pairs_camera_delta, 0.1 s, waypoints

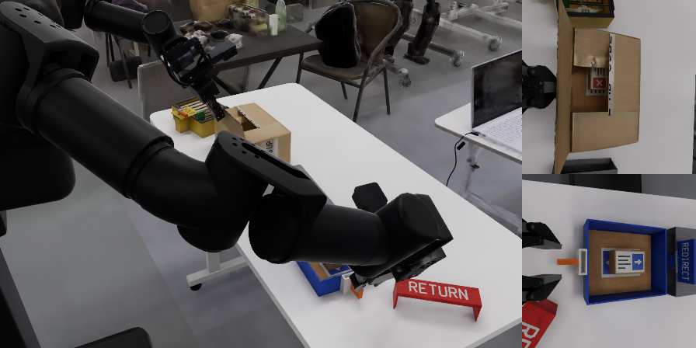R 202 205 924, -15 53 84, 93 -21 30, 33. L -118 -165 1334, 36 63 68, 50 49 -71, 0. Camera 761, 0 -83 -56

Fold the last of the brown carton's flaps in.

R: position x=+0 y=+0 z=+1 grip=-1 | L: position x=+19 y=-8 z=+5 rotation rx=+0.1 ry=-0.2 rz=-1.0
